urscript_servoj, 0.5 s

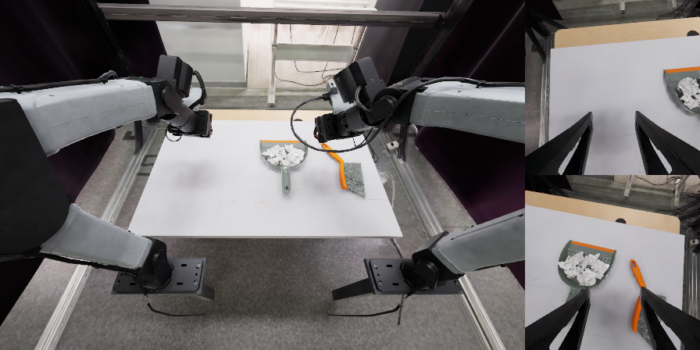R joints 32 88 66 -32 12 14, 355 -126 161, 59 14 -80, 24 -97 1, 67. L joints -10 85 61 -32 -3 -4, 376 250 144, 56 -5 -83, -9 -100 0, 57. Camera -83 65 553, 58 -1 -81, 0 -100 1
servoj([0.5617, 1.5305, 1.1459, -0.5647, 0.2024, 0.2478]) # right
rq_move(80) # right
servoj([-0.1820, 1.4889, 1.0646, -0.5570, -0.0475, -0.0738]) # left
rq_move(106) # left

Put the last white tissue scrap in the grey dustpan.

servoj([0.5326, 1.4793, 1.1249, -0.6087, 0.1384, 0.1855]) # right
rq_move(77) # right
rq_move(104) # left
